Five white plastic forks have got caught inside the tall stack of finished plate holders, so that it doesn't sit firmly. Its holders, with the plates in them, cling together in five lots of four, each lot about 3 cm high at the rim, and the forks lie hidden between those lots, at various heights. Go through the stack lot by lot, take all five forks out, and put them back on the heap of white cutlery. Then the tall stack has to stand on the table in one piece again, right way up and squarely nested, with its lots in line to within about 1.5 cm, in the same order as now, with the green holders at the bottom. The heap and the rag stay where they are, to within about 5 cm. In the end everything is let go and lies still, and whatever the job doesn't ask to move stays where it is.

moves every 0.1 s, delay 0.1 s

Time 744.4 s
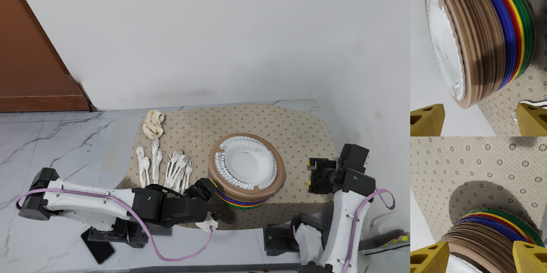C559 R593695336491587548497548413054 L509690318558561554453579462060

L503496498
L502497499
hold
hold
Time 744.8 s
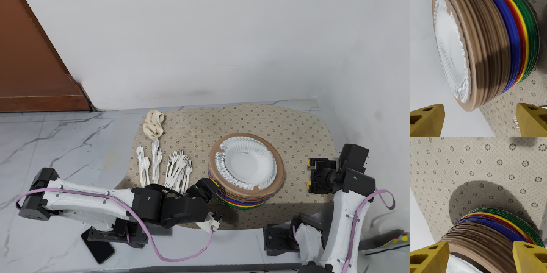C559 R593695336491587548497548413054 L510689318560560553454580462060

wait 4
L499502500
L499502500
L499502501
L499502500
hold
hold
hold
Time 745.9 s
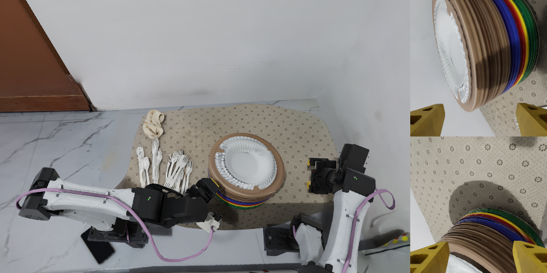C559 R593695336491587548497548413054 L509689318560560553453580462060

hold
hold
hold
hold
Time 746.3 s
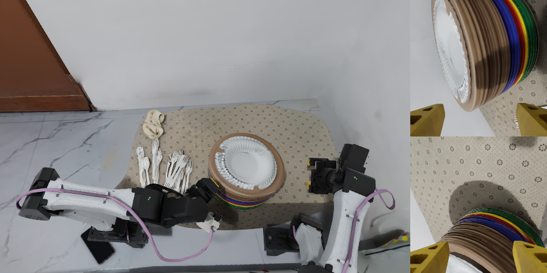C559 R593695336491587548497548413054 L509689318560560553453580462060

done
